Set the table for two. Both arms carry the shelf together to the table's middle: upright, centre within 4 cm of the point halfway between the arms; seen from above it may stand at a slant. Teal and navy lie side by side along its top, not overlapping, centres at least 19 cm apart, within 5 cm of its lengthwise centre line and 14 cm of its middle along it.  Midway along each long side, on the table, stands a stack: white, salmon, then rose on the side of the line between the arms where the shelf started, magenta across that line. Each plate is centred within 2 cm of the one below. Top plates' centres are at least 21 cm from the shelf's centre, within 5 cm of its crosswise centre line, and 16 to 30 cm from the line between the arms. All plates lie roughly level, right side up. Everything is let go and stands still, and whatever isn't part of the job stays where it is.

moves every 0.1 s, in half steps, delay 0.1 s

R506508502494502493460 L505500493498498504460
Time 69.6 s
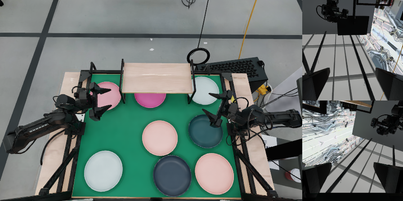C566 R567696332410479539457518411080 L456693336596477514486504599080

R510514502488504488460 L509502489497496507460
R520532504474508474469 L518502477494492515469
R529548508462510462488 L524504469489488521489
R535560509454510454500 L533508458485486529500
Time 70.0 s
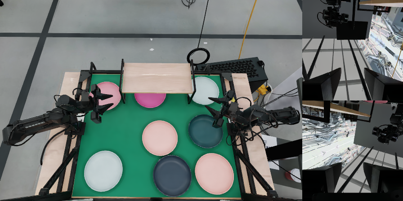C566 R570700333410496544456513411039 L459693332597485517483506598038

R536564507449508452500 L540512452483484534500
R537564505448506449500 L551524437475482542500
R533566504450502450500 L559538430473478547500
R532564501451498453500 L564548417467478551500
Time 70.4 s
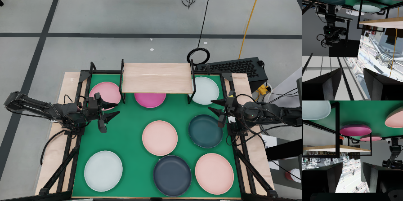C566 R577713335419541542452497412037 L468696320595512528470514594037

R533562499450496454500 L569556412462478553500
R533562499449494456500 L572566405455480554500
R535564500448492454500 L573566403451480553500
R536564498446488453500 L573574403448484549500
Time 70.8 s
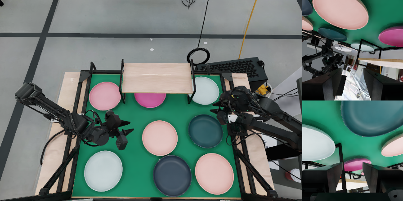C566 R584726335438576520451482415037 L482709302577555531450524583037

R537564496444486452500 L573574403445484546500
R532562496447484457500 L568582408442488543500
R532560496450482459500 L566588409439490539500
R522544499463484471500 L560592417440492533500
